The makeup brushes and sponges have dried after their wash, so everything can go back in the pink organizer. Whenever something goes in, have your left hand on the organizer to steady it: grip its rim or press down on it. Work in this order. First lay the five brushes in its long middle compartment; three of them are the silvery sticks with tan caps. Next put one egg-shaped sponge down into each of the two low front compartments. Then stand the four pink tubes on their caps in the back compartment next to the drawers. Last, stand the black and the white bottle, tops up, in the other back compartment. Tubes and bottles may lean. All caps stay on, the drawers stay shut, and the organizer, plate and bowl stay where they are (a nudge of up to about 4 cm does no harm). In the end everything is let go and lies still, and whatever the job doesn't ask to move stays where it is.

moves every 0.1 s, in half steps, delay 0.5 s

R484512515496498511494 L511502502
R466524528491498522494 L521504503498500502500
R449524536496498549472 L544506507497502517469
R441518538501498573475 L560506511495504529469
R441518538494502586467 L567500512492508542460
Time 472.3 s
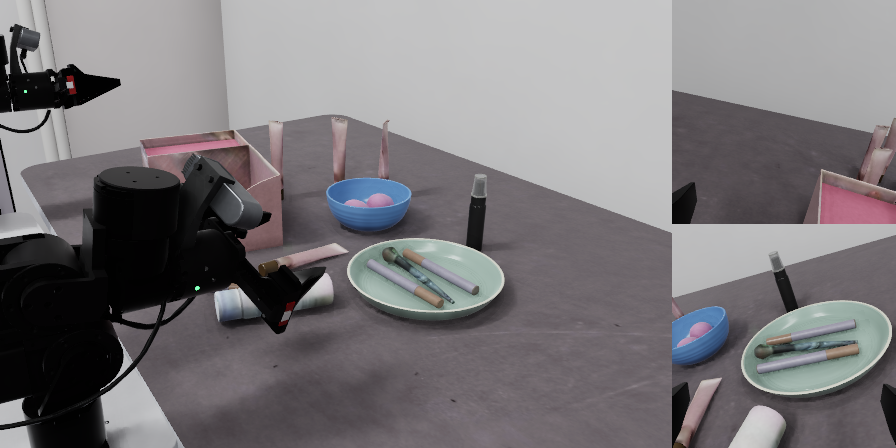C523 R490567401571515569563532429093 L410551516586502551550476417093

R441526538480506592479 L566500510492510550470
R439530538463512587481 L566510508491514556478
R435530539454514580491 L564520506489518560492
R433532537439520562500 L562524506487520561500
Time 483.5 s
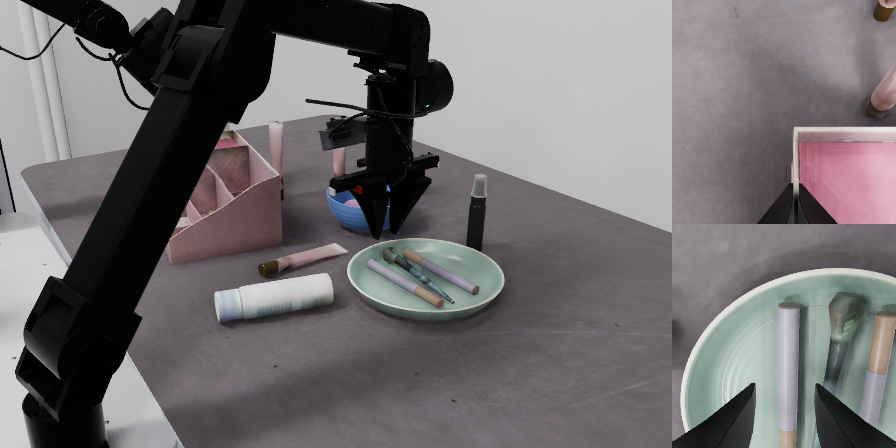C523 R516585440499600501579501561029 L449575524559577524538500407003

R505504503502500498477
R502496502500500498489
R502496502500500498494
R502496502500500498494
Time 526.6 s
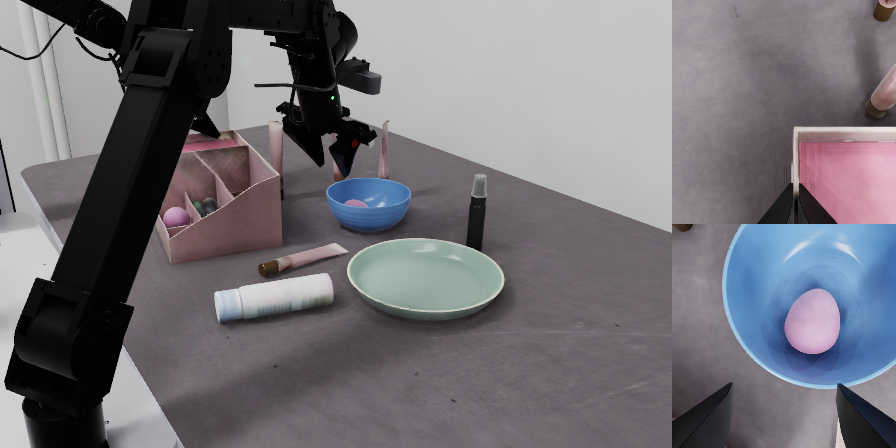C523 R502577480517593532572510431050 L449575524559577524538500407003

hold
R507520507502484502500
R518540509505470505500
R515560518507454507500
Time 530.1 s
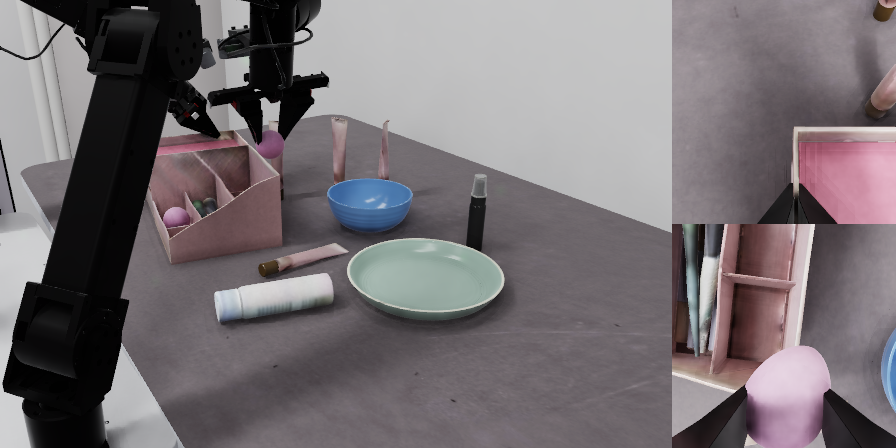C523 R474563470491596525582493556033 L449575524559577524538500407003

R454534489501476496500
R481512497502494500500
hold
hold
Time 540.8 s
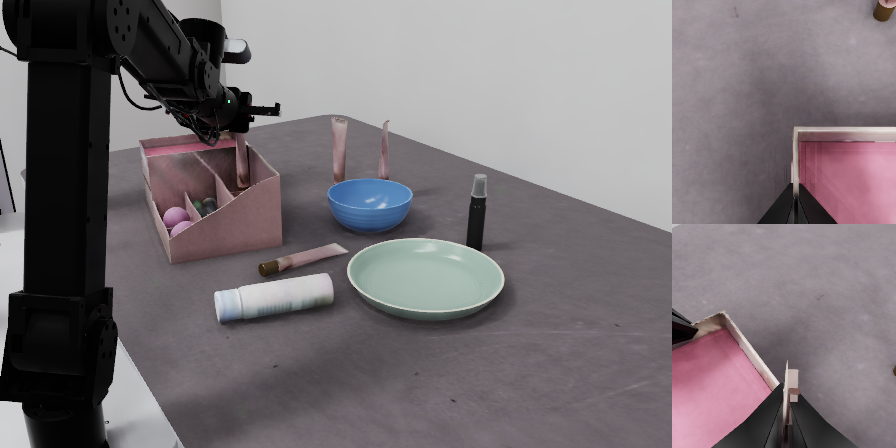C523 R463563501519546587598500479002 L449575524559577524538500407003

R502512498
R504514497
R501514496
R503514495
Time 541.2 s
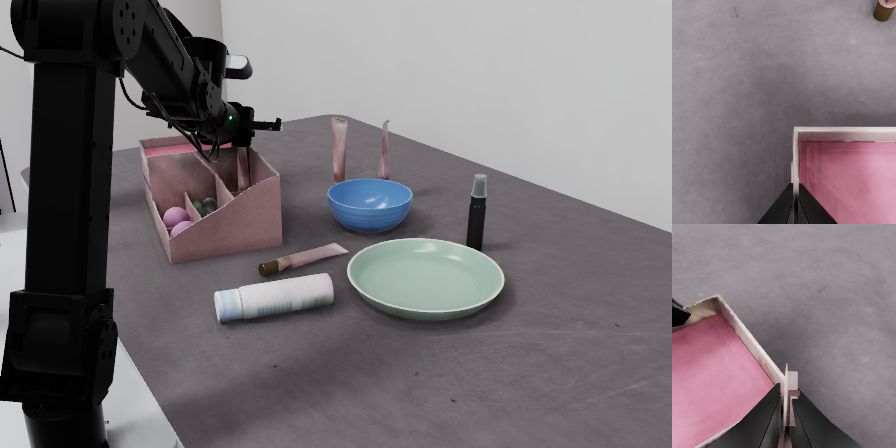C523 R463567502519545587598500479008 L449575524559577524538500407003

R501514496
R502512498
R502510498
R502508498
R500504498
hold
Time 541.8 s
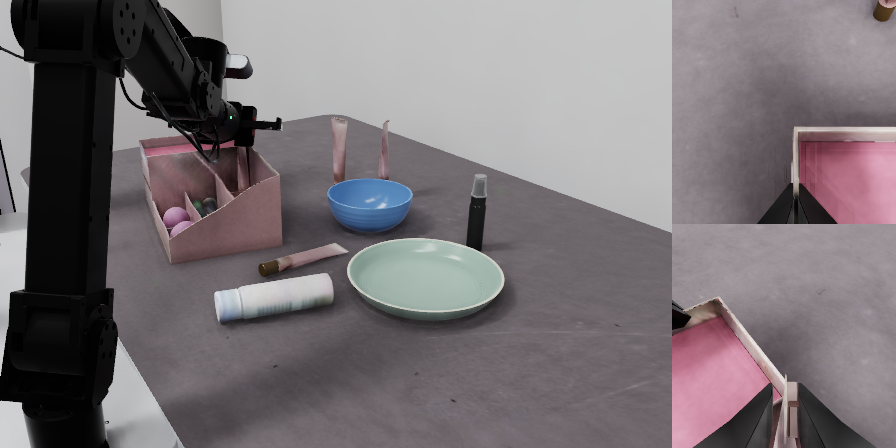C523 R464567502519544588598500479012 L449575524559577524538500407003

R495492481
R492482461
R491458433
R492442414
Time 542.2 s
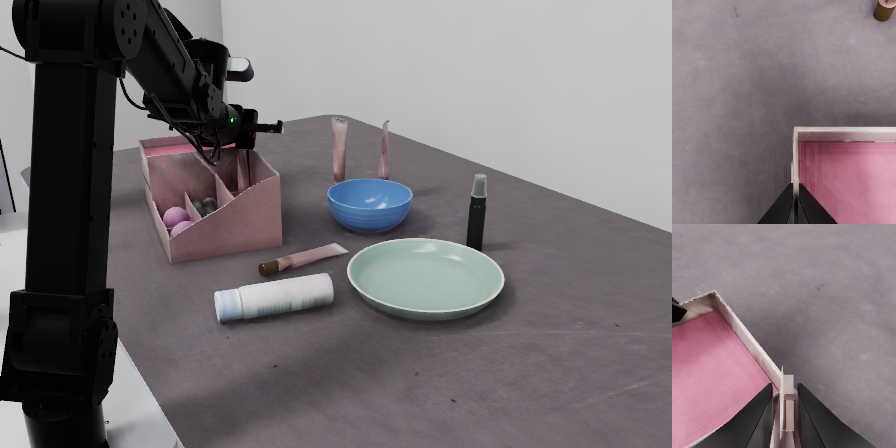C523 R464568502519545587598500479012 L449575524559577524538500407003

R538452443500502500507
R582470483496504501507
R623492519490508502511
R632498542490510502508
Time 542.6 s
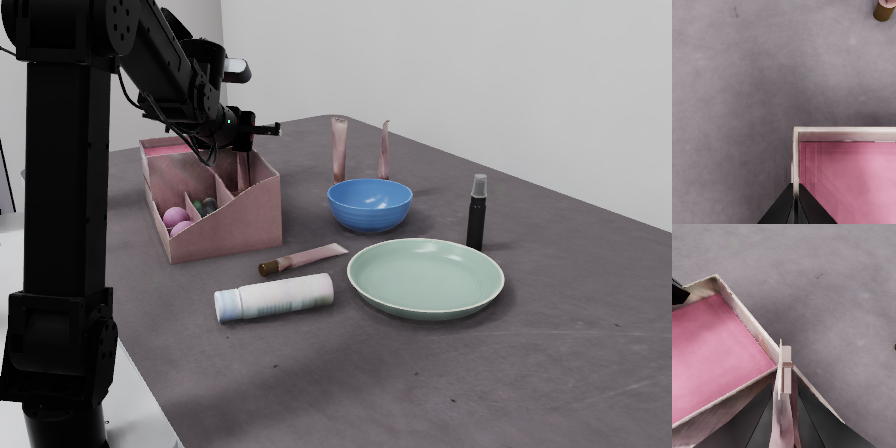C523 R463568496519547586598500479012 L449575524559577524538500407003

R632502552488508502505
R632504552486508502500
R632502552488508502500
R628504551490506502500
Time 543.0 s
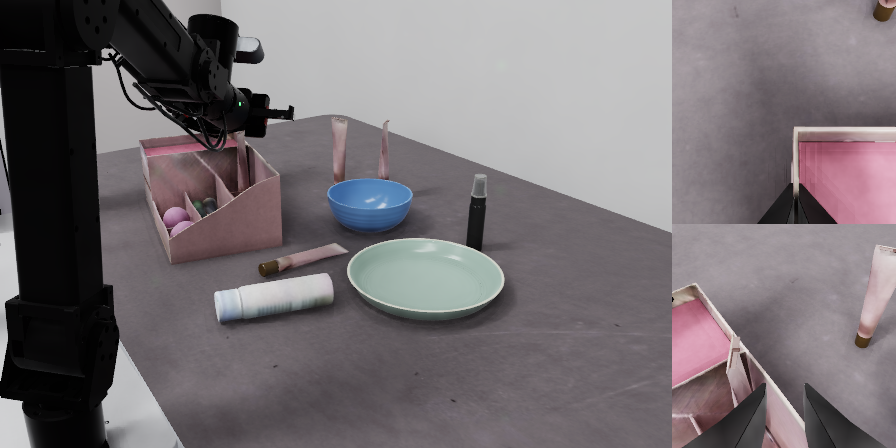C523 R473560488521547586597501476020 L449575524559577524538500407003

R595506537492502501500
R562506522
R524502512
R505500505
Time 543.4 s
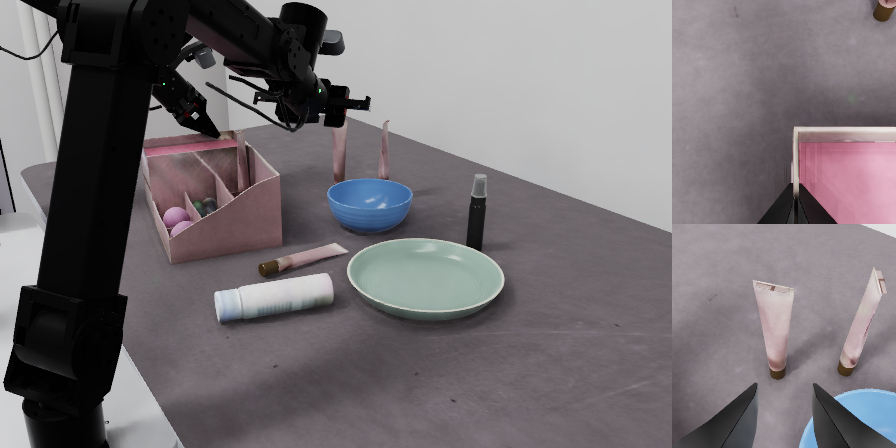C523 R501560498527553580595501468026 L449575524559577524538500407003

R499498504
R499496504
R498496502
hold
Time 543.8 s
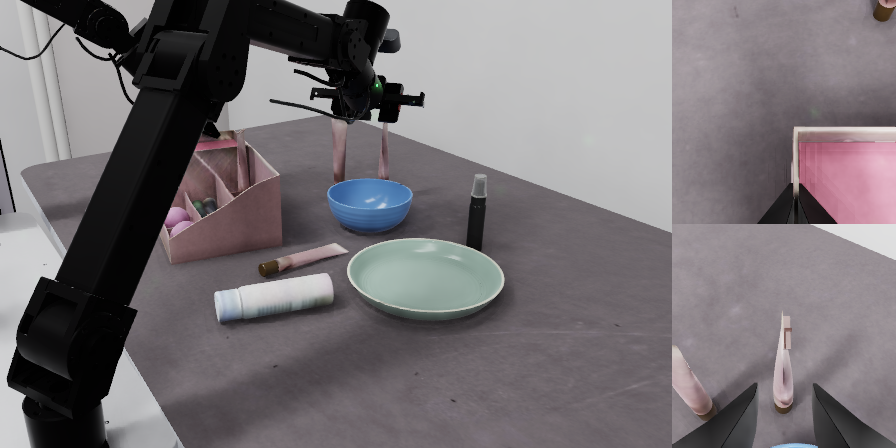C523 R518561505528557577594500465026 L449575524559577524538500407003

hold
hold
hold
hold
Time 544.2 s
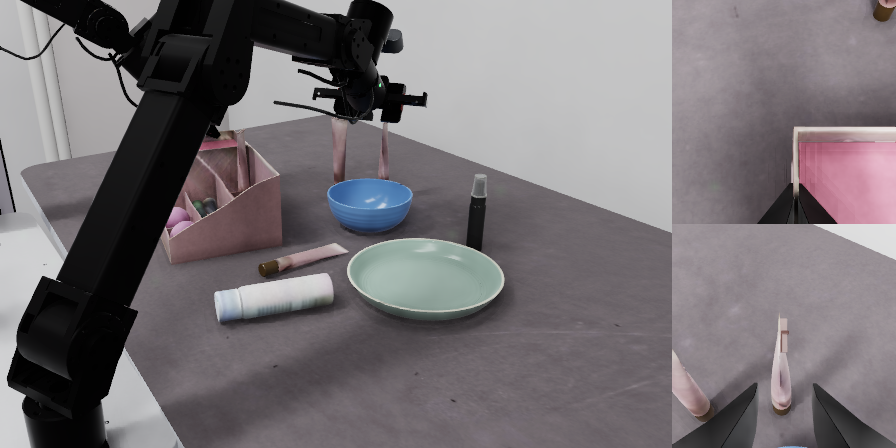C523 R519561505528557577594500466026 L449575524559577524538500407003

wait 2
R503512520500508500500
R504524540500516500500
R510540549500520500500
R516546550498518502500
R524534537498514502500
R522526523498508502500
R513514508500504502474
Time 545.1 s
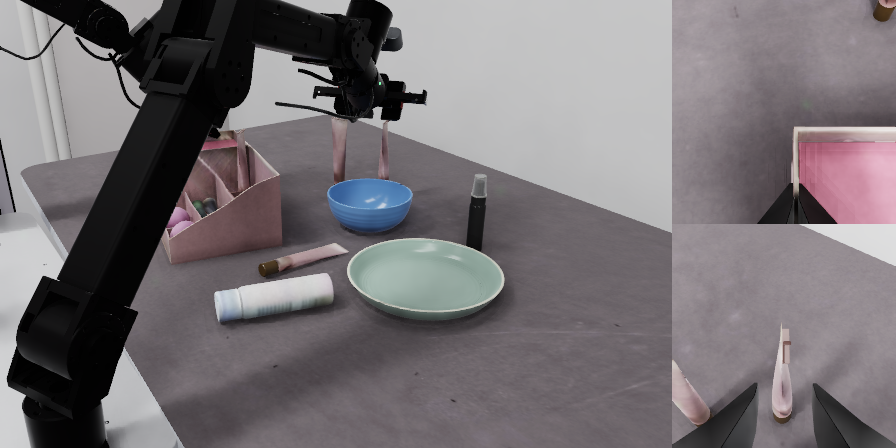C523 R519561508529556577594500465026 L449575524559577524538500407003

R506506499500504500474
R505502495500504500487
R505502495
R505502495
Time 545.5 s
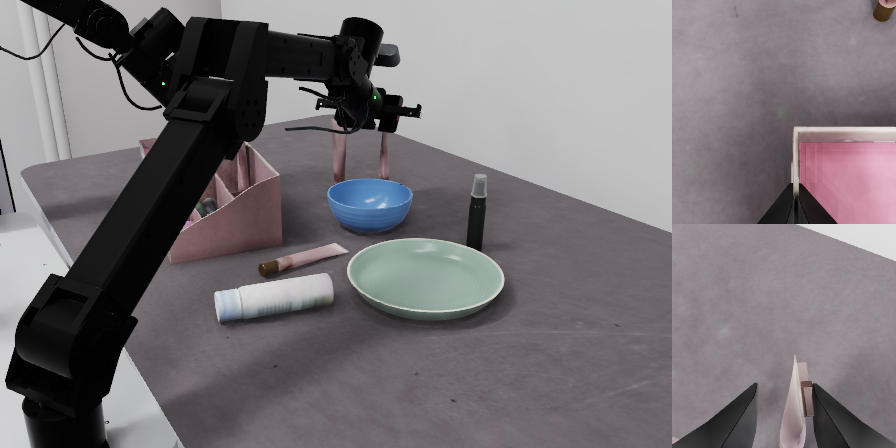C523 R521569517535556575591500458026 L449575524559577524538500407003

R503502495
R504502497
R504502497
R504502497
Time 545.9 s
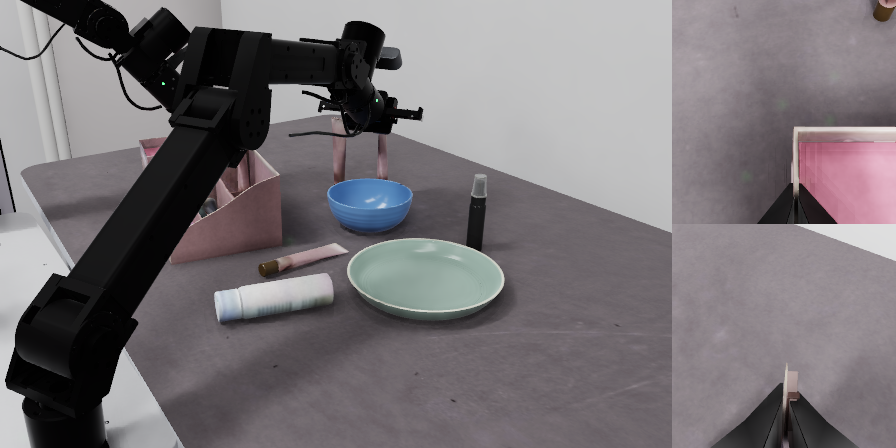C523 R522570518535556575591500457002 L449575524559577524538500407003

R502502498
hold
hold
hold
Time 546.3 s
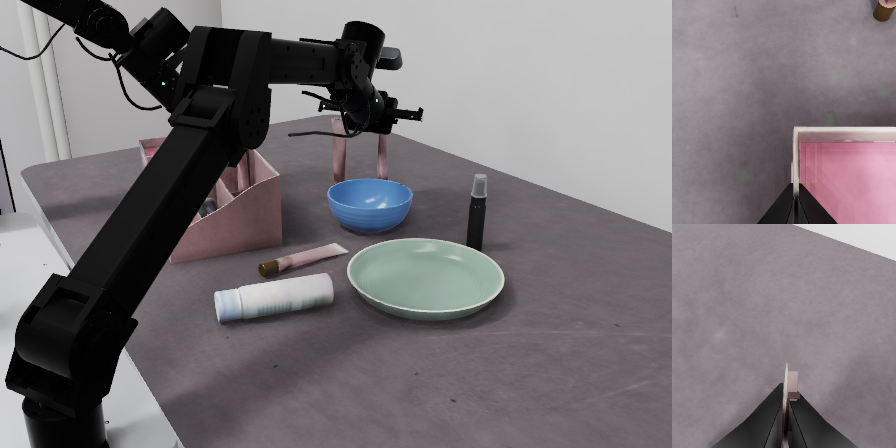C523 R522570518536556575590500457002 L449575524559577524538500407003

R502482498
R499462496
R472426488500496500499
R444400479502494500499
R414384471504486499499
R400376469506480499499
R390398461504478501499
R383422454502476502499
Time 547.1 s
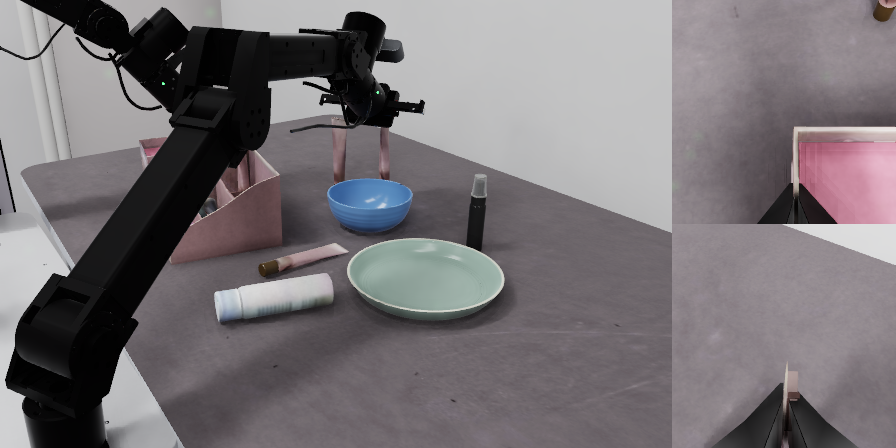C523 R522566516537558573589499455002 L449575524559577524538500407003

R371444452502474502499
R363456451504474499499
R363484451506474499499
R365506451508476499499
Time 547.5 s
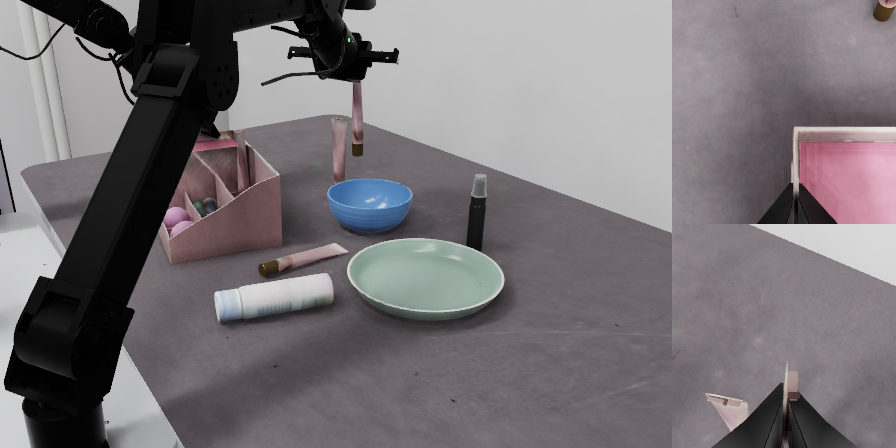C523 R508545510532557575592499461002 L449575524559577524538500407003

R384534458508480501499
R397548466510484500499
R447538486510492500499
R487520506510496500499
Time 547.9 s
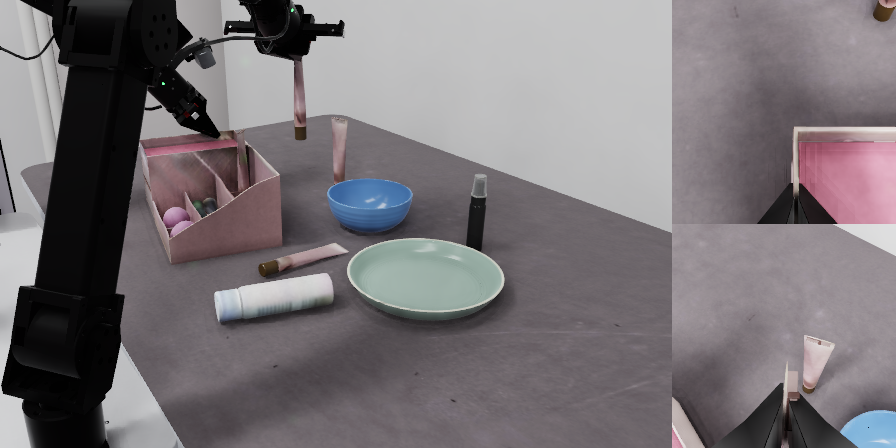C523 R484537498521559578597500474002 L449575524559577524538500407003

R522498521510498500499
R538494524508498501499
R523490519506496499499
R504484514508494499499
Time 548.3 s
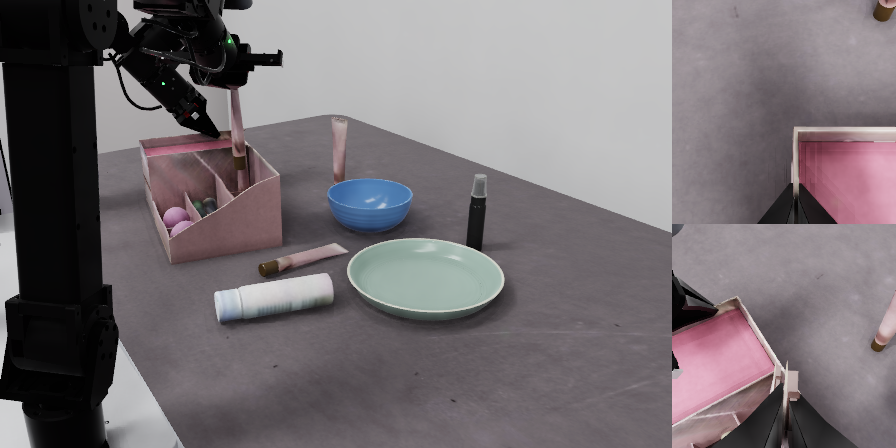C523 R462547489511560579599500487002 L449575524559577524538500407003

R488480512508494501499
R489482510508494501499
R491484509508494501499
R491484509506494501499
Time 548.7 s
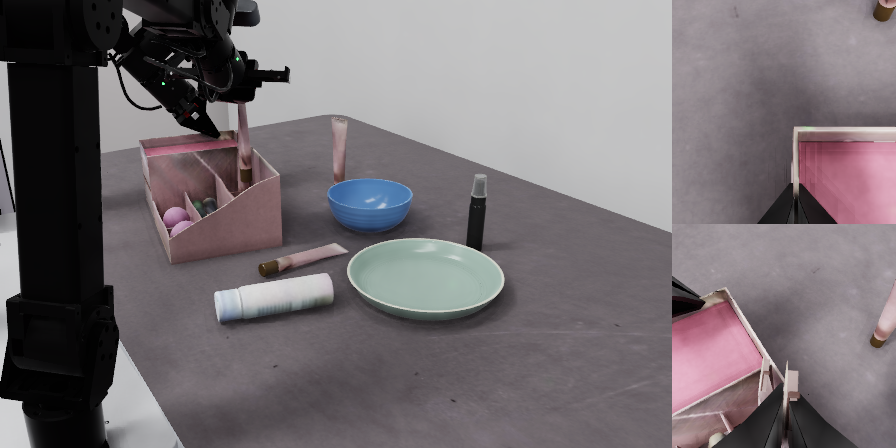C523 R466551490512559580599500485002 L449575524559577524538500407003

R493488505
R496492503
R498498500
hold
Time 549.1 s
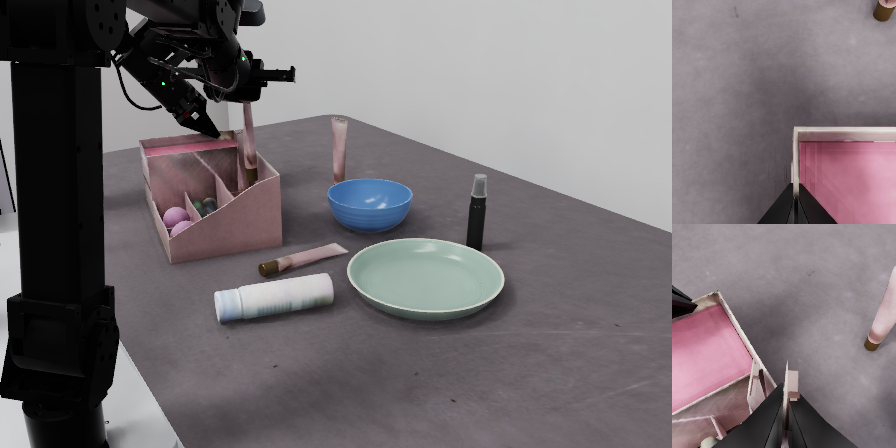C523 R468551490512559580599500485002 L449575524559577524538500407003

hold
hold
R500518500
R502536502
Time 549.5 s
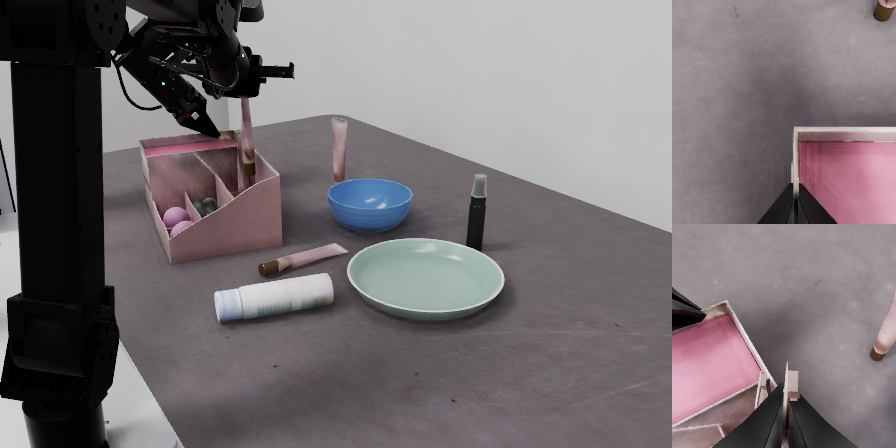C523 R467549492510557582599501487002 L449575524559577524538500407003

R504564501
R506580501
R506576501
R504562501
R503542504
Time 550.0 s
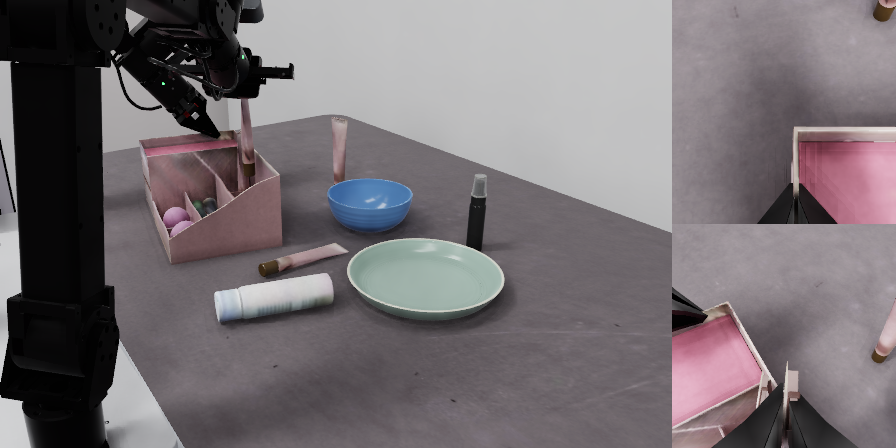C523 R467550492510556582599501488002 L449575524559577524538500407003

R502534502
R502518500502502500514
R502506500500502500511
R502502500500502498507
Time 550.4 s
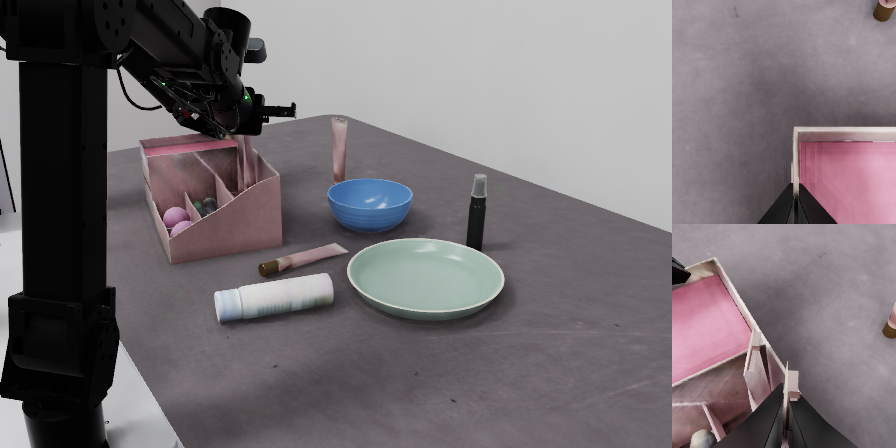C523 R467564491510557582599501488002 L449575524559577524538500407003

R502506498
R502506498
R504506497
R501506496
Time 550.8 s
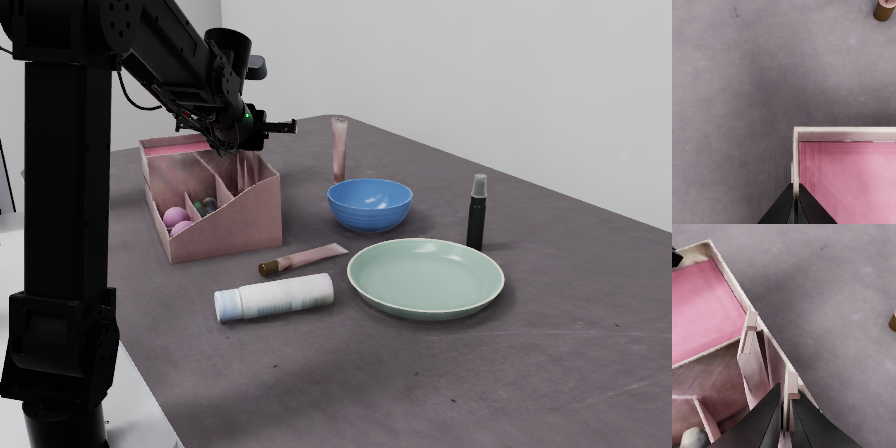C523 R467569492510556582599501488008 L449575524559577524538500407003

R502506498
R502506498
R500504498
R500504498
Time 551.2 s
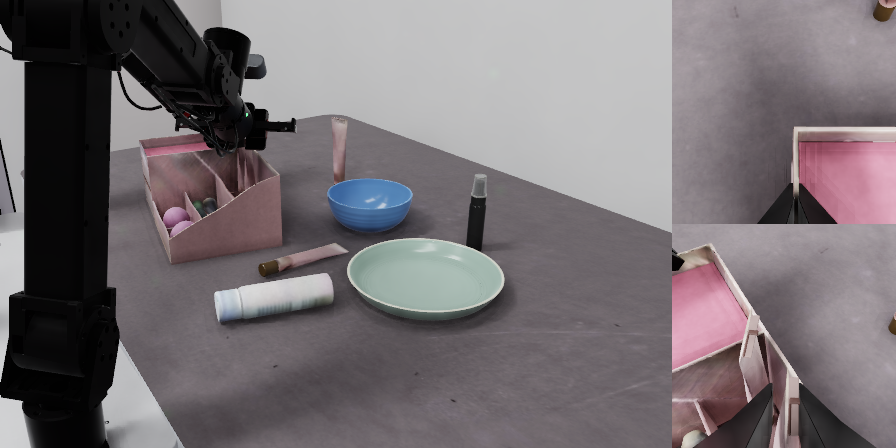C523 R467568492510555583599500488012 L449575524559577524538500407003

hold
R497486482
R496470464
R505438453500498500500
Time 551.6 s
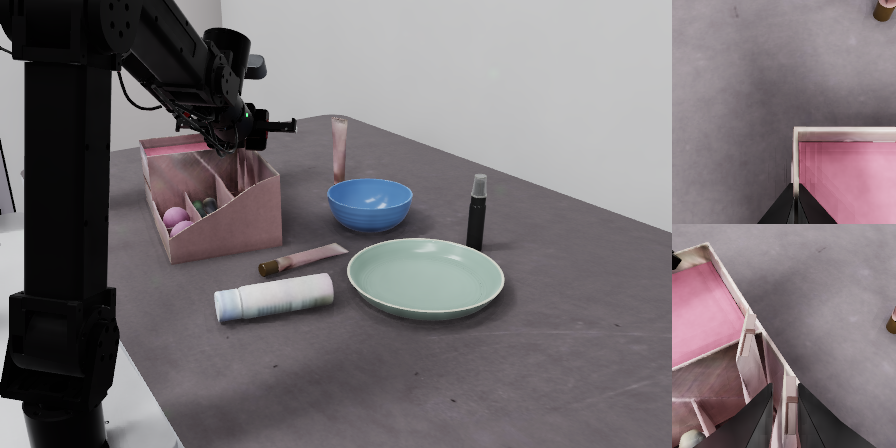C523 R467568492511555582599500487012 L449575524559577524538500407003

R514418447502496502500
R550434494504484501524
R582450544506474501524
R603484575508464499521
R606504582510456500509
R601526585512454500500
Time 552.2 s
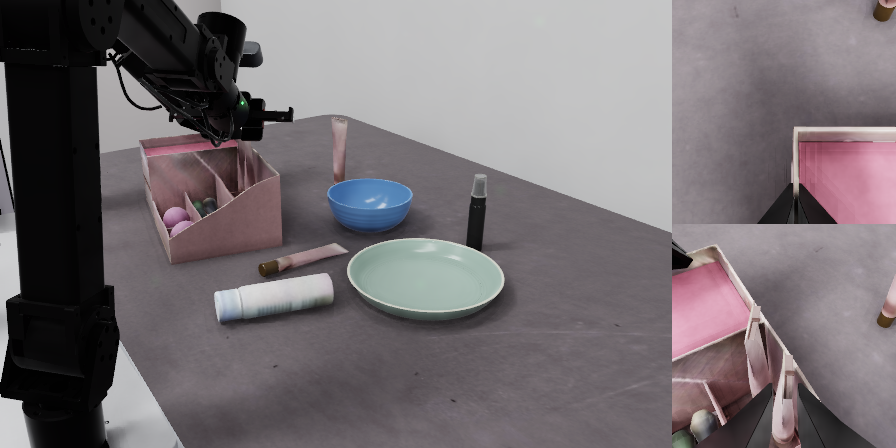C523 R467561485510556582599500488012 L449575524559577524538500407003

R596542582510456500500
R566540560506470501500
R540534536502482502500
R511512518502490502500
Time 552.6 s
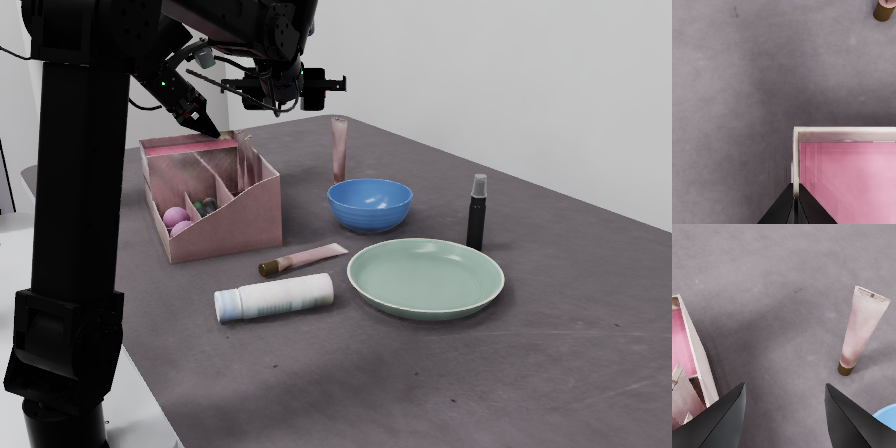C523 R486554494498552586600500502041 L449575524559577524538500407003

R499500506502494502500
R496498501
hold
hold
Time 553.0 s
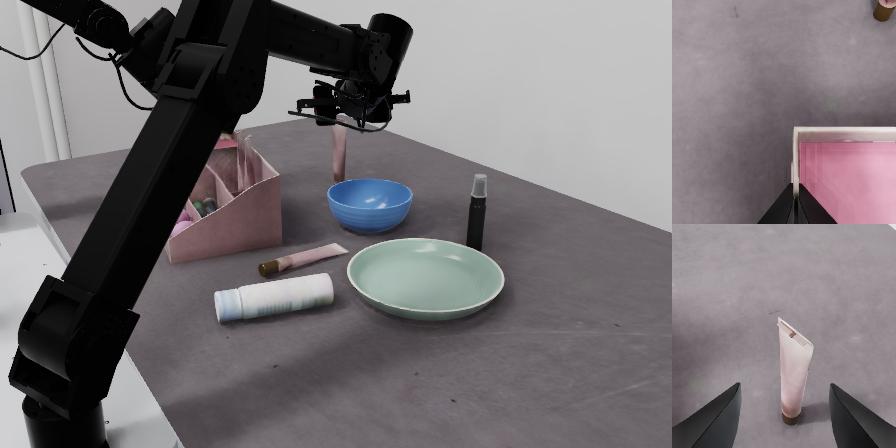C523 R504562508481547586598500522043 L449575524559577524538500407003

hold
hold
hold
hold
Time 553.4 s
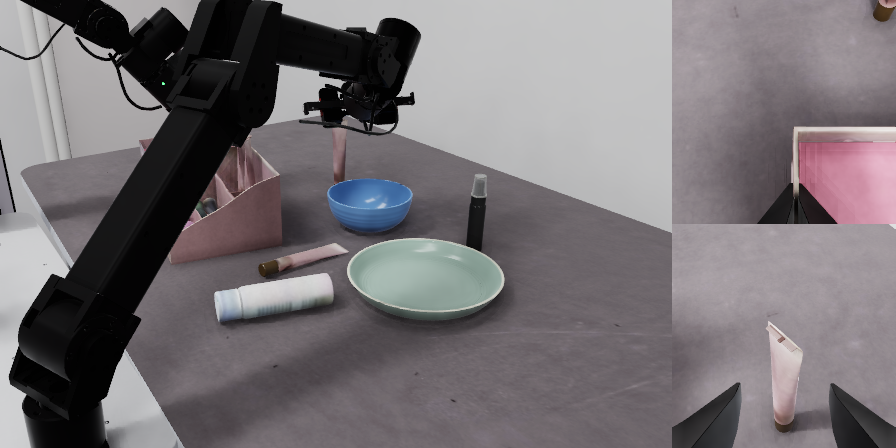C523 R505562510479547586597500524043 L449575524559577524538500407003

hold
R497510519
R492520538500498500500
R484532551
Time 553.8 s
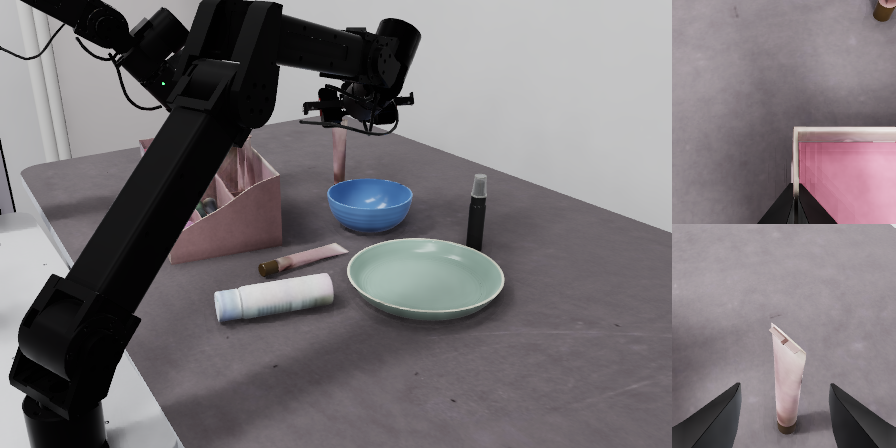C523 R505562510477546586597500525043 L449575524559577524538500407003

R479538558498498500500
R485530547
R489522534
R498510514496502501460
R500504502496502501460
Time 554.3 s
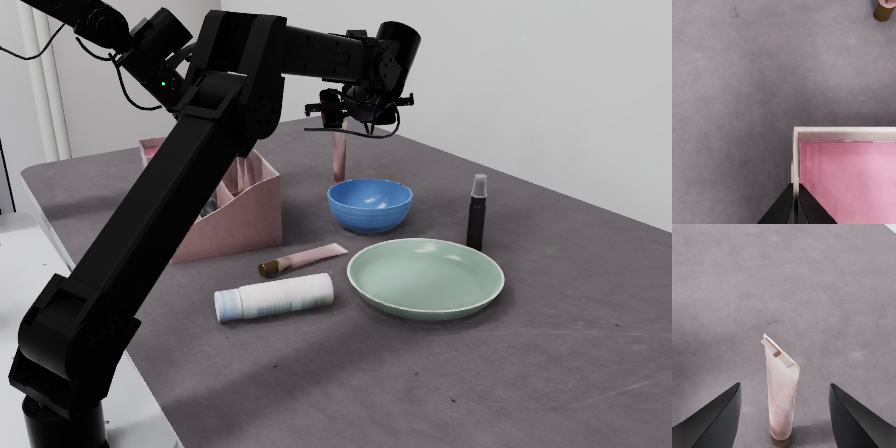C523 R505564514476545586596499527043 L449575524559577524538500407003

R502504498498502500472
R502504500500502500492
hold
R504502499
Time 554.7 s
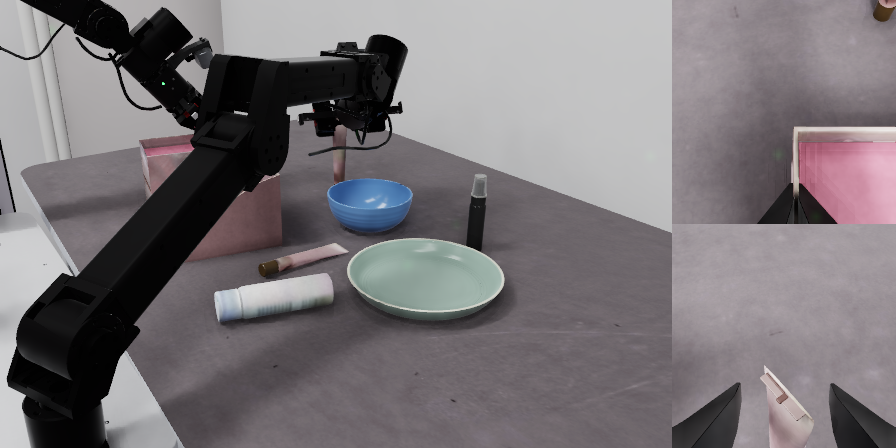C523 R502569523475545586596499528036 L449575524559577524538500407003

R504502499
R504502497
R504502497
hold
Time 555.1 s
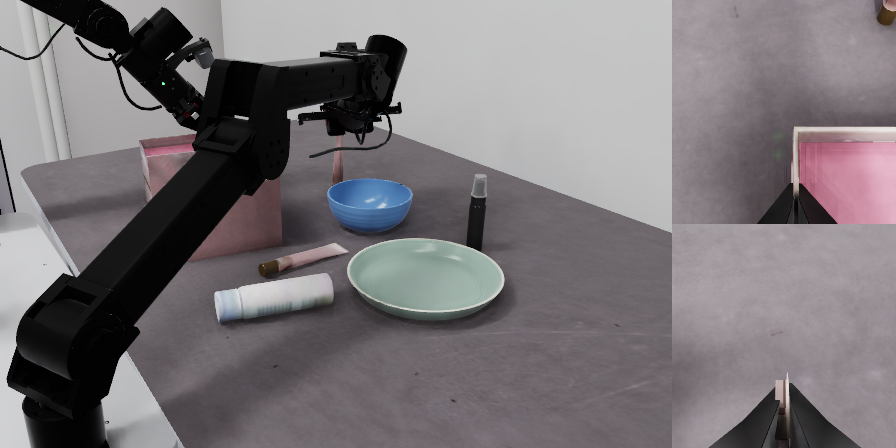C523 R501569523475546585596499529003 L449575524559577524538500407003

hold
hold
R500484498
R500466498
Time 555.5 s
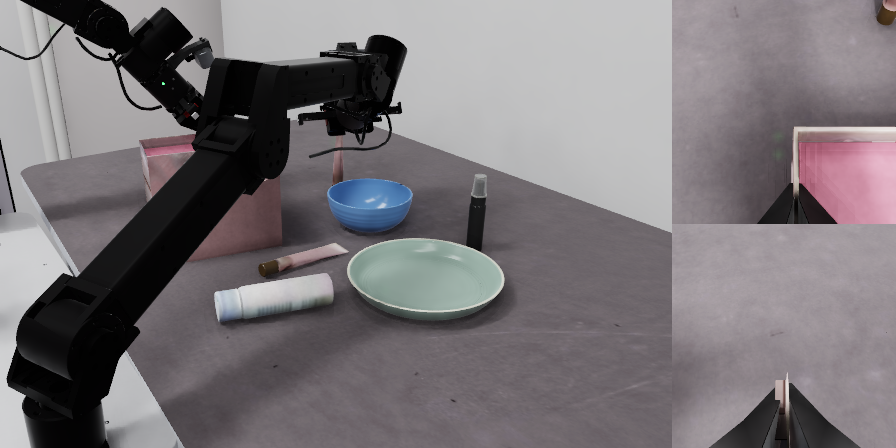C523 R501569523475545585596499528003 L449575524559577524538500407003

R479436473498502500498
R459422446496506501498
R446396428499516496498
R441380422501524492498
R436394417499534494498
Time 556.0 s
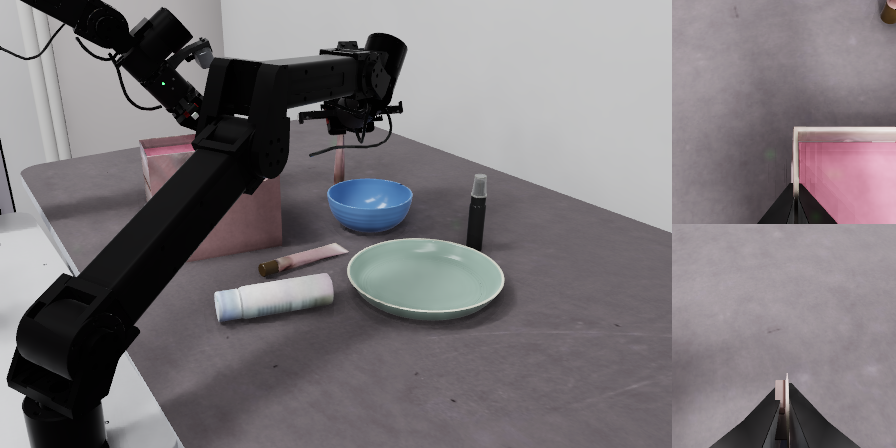C523 R502568523477547585596499527003 L449575524559577524538500407003

R435408413497540496498
R430412418502544498498
R423410423506546497498
R412426445512544498498
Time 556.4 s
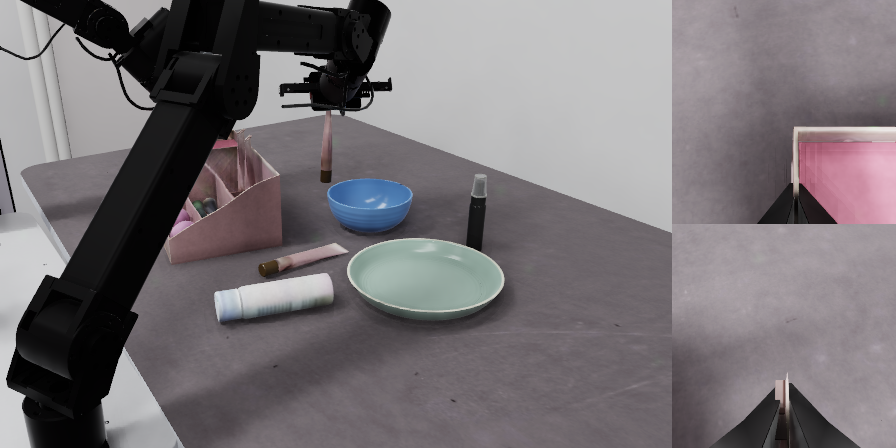C523 R495555510484553583598501518003 L449575524559577524538500407003

R407444462514542500498
R421488513514538502498
R438518554518536501498
R459554575518530501498
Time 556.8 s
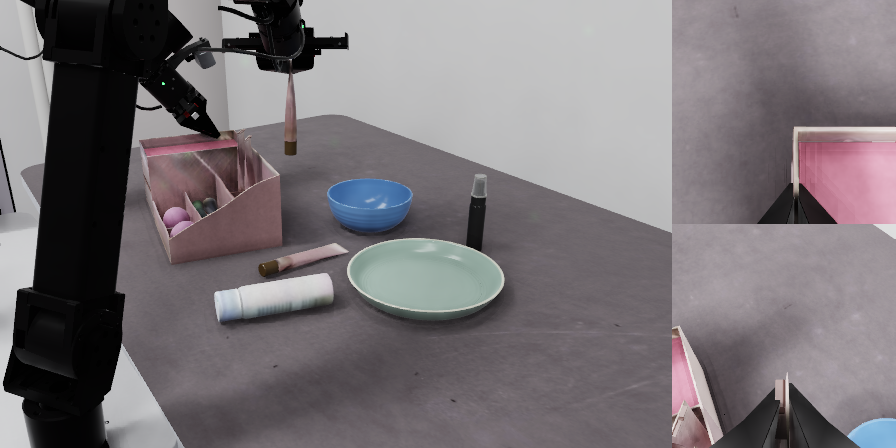C523 R482538493508556582600498492003 L449575524559577524538500407003

R468570578516522501498
R486554549514514500498
R496536523512506500498
R500506510510502500498
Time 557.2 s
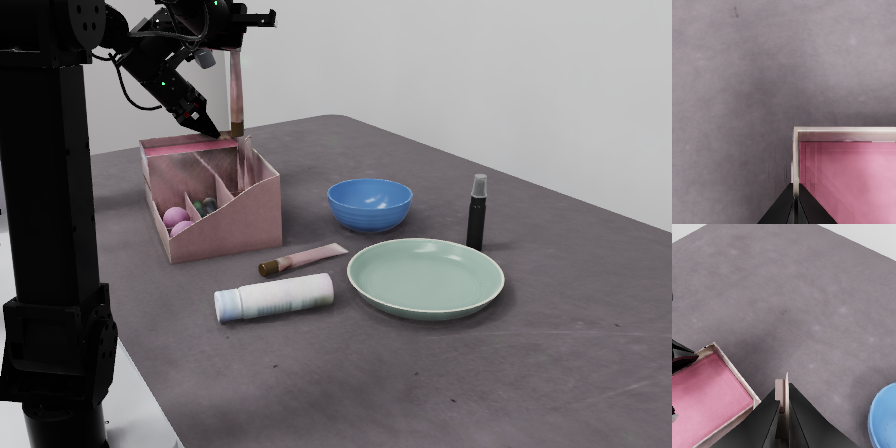C523 R465533489529551581595497468003 L449575524559577524538500407003

R497488509508500501498
R497484507506500501498
R497486507506500501498
R497486505506500501498
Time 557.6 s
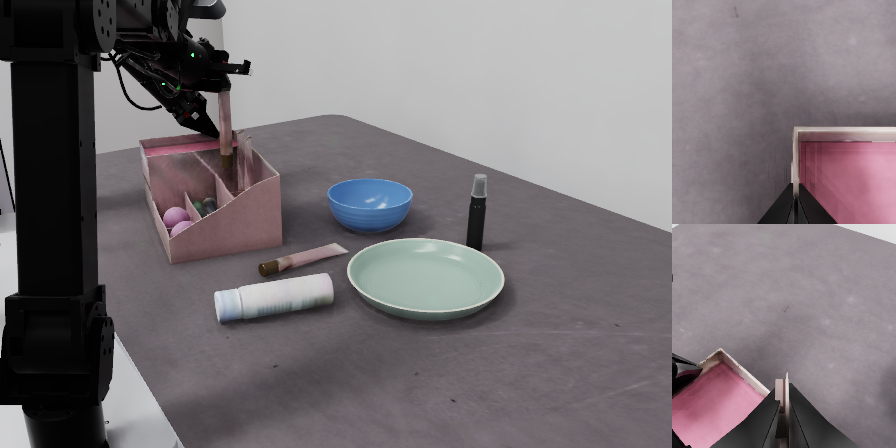C523 R459548499538549578590497457003 L449575524559577524538500407003

R497486507506498499498
R497488505
R496490503
R498494500
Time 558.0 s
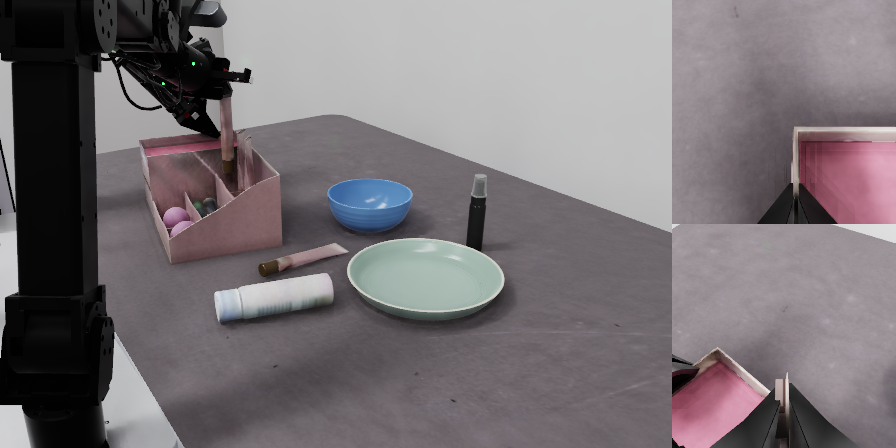C523 R460550500539548579590498456003 L449575524559577524538500407003

R498496500
hold
hold
hold
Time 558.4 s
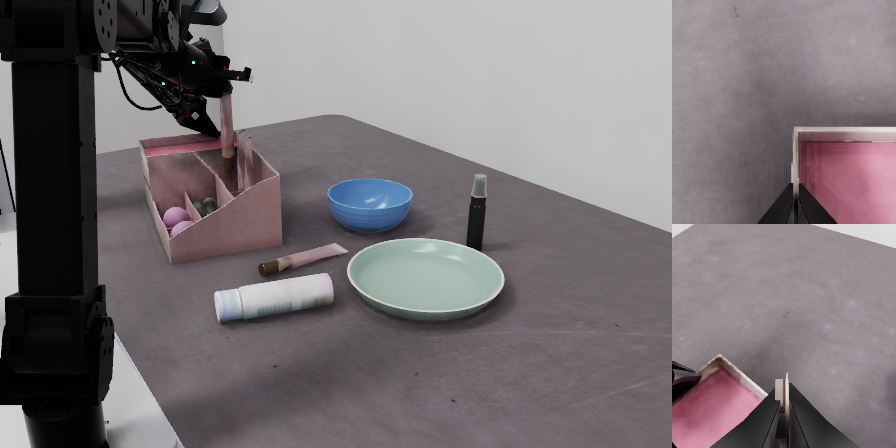C523 R460549500539546580590499456003 L449575524559577524538500407003

hold
hold
hold
R498520500
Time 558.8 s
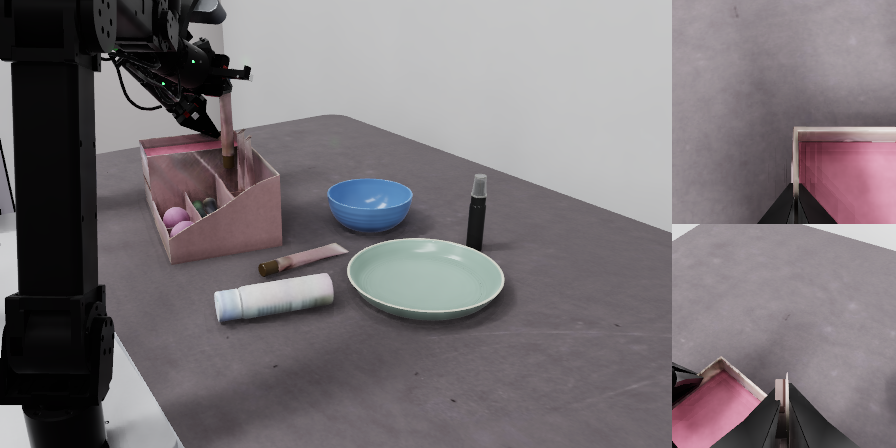C523 R460548501539545580590499456003 L449575524559577524538500407003

R498538500
R498564500
R498580502
R499578504
R499564504
R499542504
R498532502
R500518502500502500514
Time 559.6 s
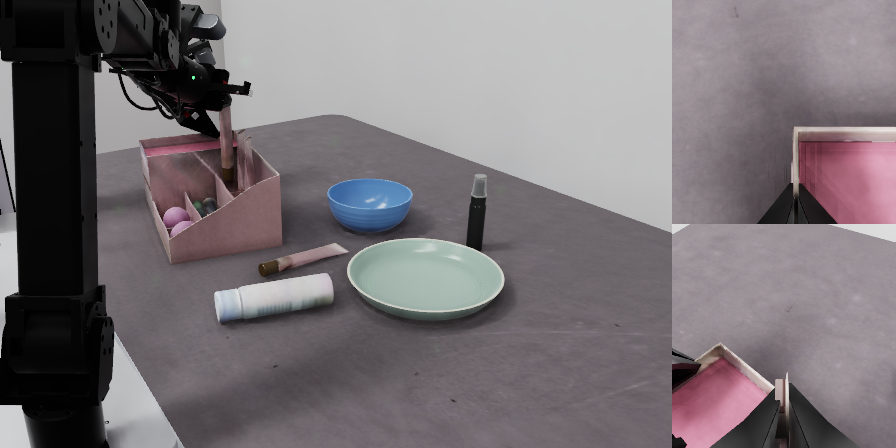C523 R459556500539545580590500457003 L449575524559577524538500407003

R500508500500502500511
R502506500500502500507
R504506499
R504508497
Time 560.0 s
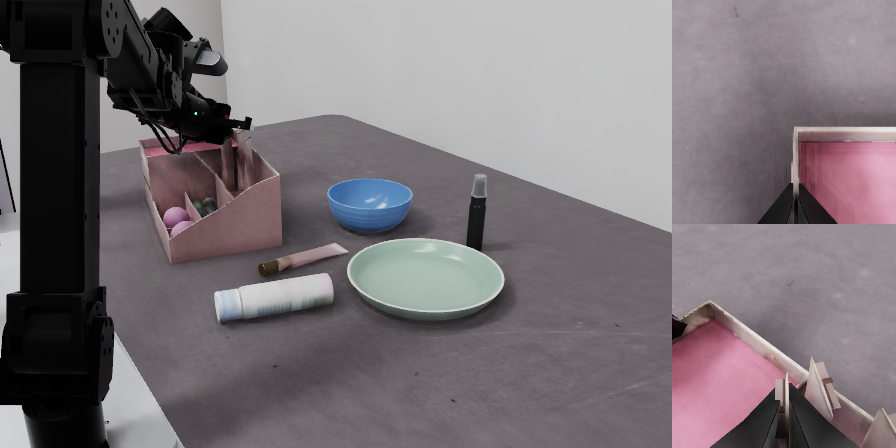C523 R459566500539545580590499457003 L449575524559577524538500407003

R504508497
R504508497
R502508498
R502506498
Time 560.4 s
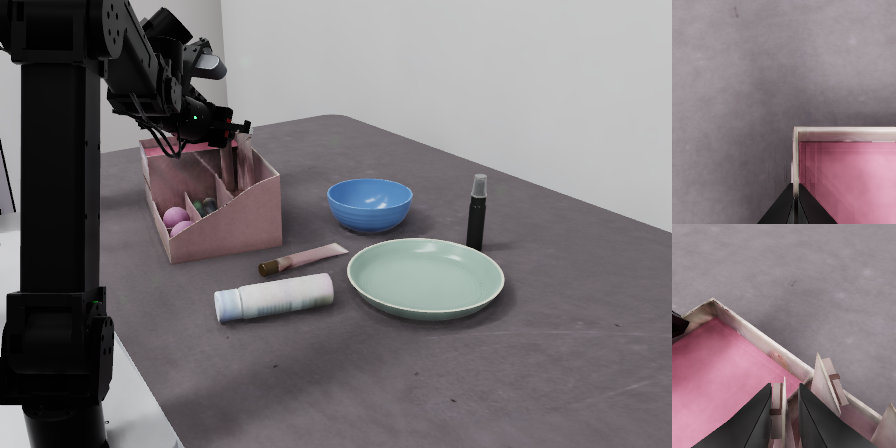C523 R459567501539544581590500457013 L449575524559577524538500407003

hold
R493494483
R484484466
R471456432498500500500
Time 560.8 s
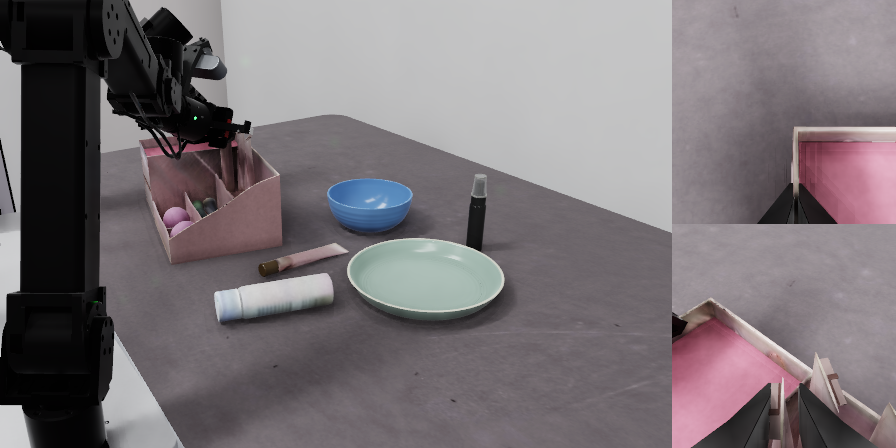C523 R459568501539544581590500456013 L449575524559577524538500407003

R461434405496500503500
R501430407481504509519
R546438418464508514519
R592472427444516527528
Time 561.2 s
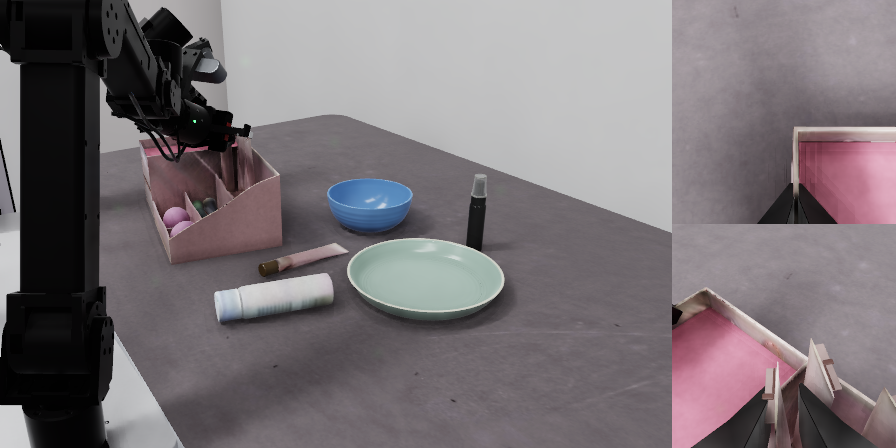C523 R458569498539546580590499456013 L449575524559577524538500407003

R610498430429520538519
R610538430425524548512
R601564425423526553500
R586580432431530560500
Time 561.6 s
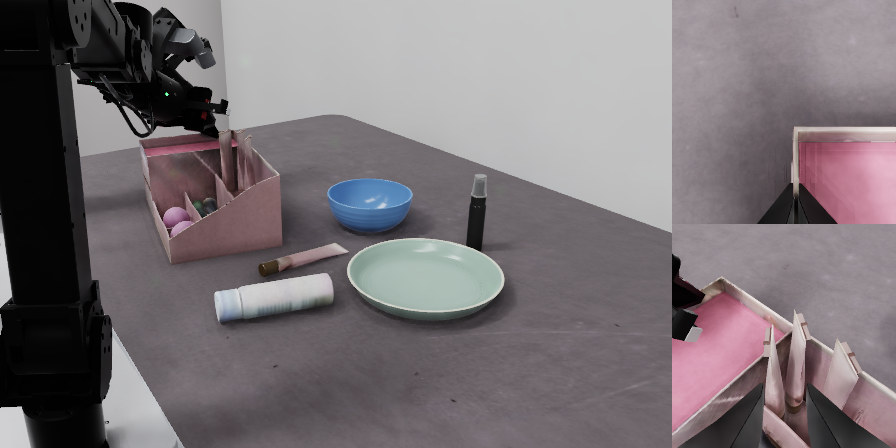C523 R455556484539552576589499455026 L449575524559577524538500407003

R575586437435534561500
R564600443448532555500
R554608445459528545500
R525584468478516528500
